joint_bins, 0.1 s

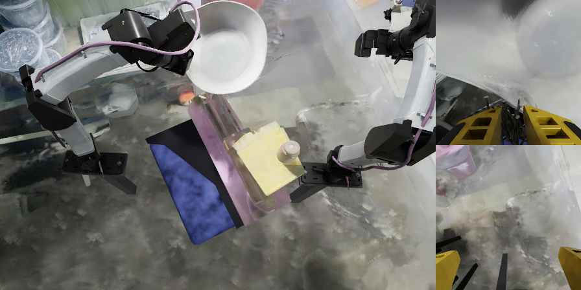R joints -13 78 97 -83 -6 -11, 279 -449 304, 45 -1 -89, -2 -100 0, 94. L joints -64 98 114 -81 -23 -38, 221 96 306, 53 -18 -83, -35 -94 -2, 20. Camera -262 -20 969, 34 1 -94, 5 -100 1

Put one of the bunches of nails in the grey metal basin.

128 128 128 128 128 128 255 127 138 139 127 131 132 0
